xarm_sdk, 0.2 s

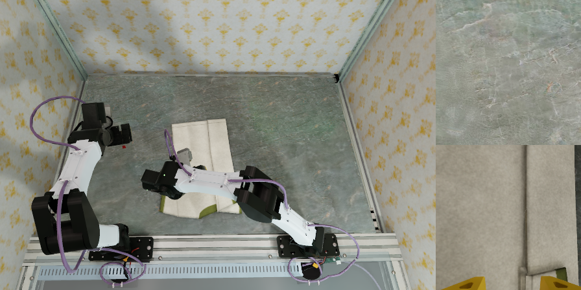R 234 59 83, 57 -33 -75, 13 -87 48, 30. L 353 359 146, 55 14 -82, 21 -98 -3, 93. Camera -135 22 987, 47 -3 -88, -2 -100 3
right.set_servo_cartesian([233.8, 58.7, 83.1, 147.3, -27.1, 24.6])
right.set_gripper_position(275)
left.set_servo_cartesian([353.4, 359.1, 146.2, -177.6, -34.5, 10.5])
left.set_gripper_position(850)

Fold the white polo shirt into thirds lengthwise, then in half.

right.set_servo_cartesian([222.8, 97.0, 68.7, 163.4, -22.6, 14.4])
left.set_servo_cartesian([353.2, 359.1, 146.3, -177.5, -34.5, 10.5])
